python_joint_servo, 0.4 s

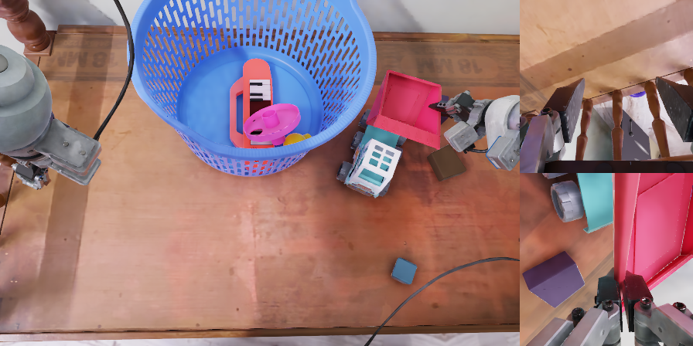R joints -92 -17 50 92 -16 35 -27, 568 -416 157, 57 28 -77, 39 74 55, 4. L joints 68 63 -43 -114 -44 7 67, 389 306 259, 17 24 -96, -91 41 -5, 59. Camera 144 2 865, 35 -5 -93, -1 -100 5
right.servo_j([-1.598, -0.304, 0.866, 1.598, -0.278, 0.607, -0.467])
right.gripper.move(0.004)
left.servo_j([1.180, 1.103, -0.753, -1.993, -0.767, 0.114, 1.166])
left.gripper.move(0.059)

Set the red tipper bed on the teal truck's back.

right.servo_j([-1.740, -0.354, 0.835, 1.529, -0.322, 0.632, -0.268])
right.gripper.move(0.000)
left.servo_j([1.179, 1.104, -0.751, -1.993, -0.769, 0.112, 1.165])
left.gripper.move(0.060)
